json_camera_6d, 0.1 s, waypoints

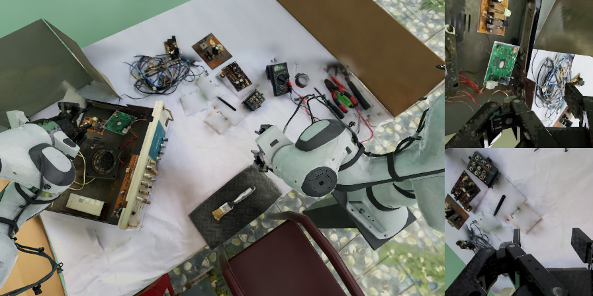R 108 -19 822, -24 -25 94, -16 96 21, 60. L -438 -96 828, 7 -36 93, -3 -93 -36, 48. Camera 972, 0 -30 -95
{"right": {"position": [0.108, -0.019, 0.822], "rotation": [0.958, 0.102, 0.269, -0.162, 0.963, 0.213], "gripper": 0.060}, "left": {"position": [-0.438, -0.096, 0.828], "rotation": [-0.997, -0.003, 0.078, -0.025, -0.932, -0.363], "gripper": 0.048}}

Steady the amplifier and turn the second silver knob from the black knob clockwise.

{"right": {"position": [-0.012, -0.016, 0.833], "rotation": [0.894, 0.054, 0.445, -0.168, 0.961, 0.221], "gripper": 0.059}, "left": {"position": [-0.373, -0.095, 0.836], "rotation": [-0.903, 0.428, 0.027, -0.426, -0.887, -0.179], "gripper": 0.052}}
